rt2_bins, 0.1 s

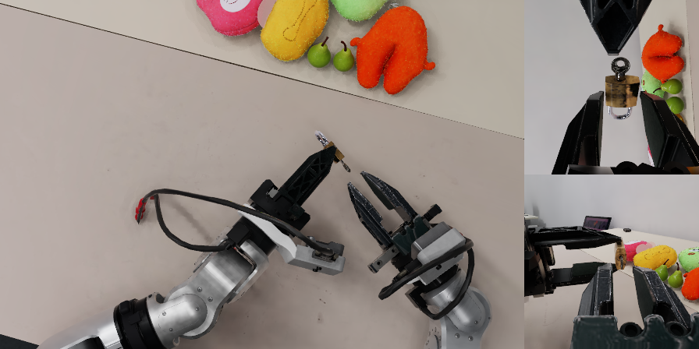R 304 -68 102, 59 80 11, 80 -59 -2, 15. L 326 -25 102, 89 -47 0, 5 11 -99, 24. Camera 124 -4 846, 22 5 -97, 24 -97 0

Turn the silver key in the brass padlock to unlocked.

0 129 130 128 128 128 128 209 128 128 128 128 128 128 255
